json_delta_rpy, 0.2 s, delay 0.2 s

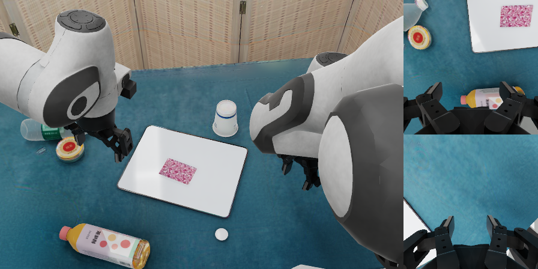R 378 -284 119, -3 2 -100, -79 -61 1, 49. L 422 144 204, 4 12 -99, -47 -88 -12, 85. Camera -102 -31 875, 63 -5 -77, -8 -100 0

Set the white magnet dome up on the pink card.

{"right": {"position": {"x": -8.0, "y": 23.4, "z": -4.2}, "rotation": {"roll": 0.0, "pitch": -0.1, "yaw": 0.2}}, "left": {"position": {"x": -4.9, "y": 20.2, "z": 6.9}, "rotation": {"roll": -0.6, "pitch": 0.2, "yaw": 0.0}}}
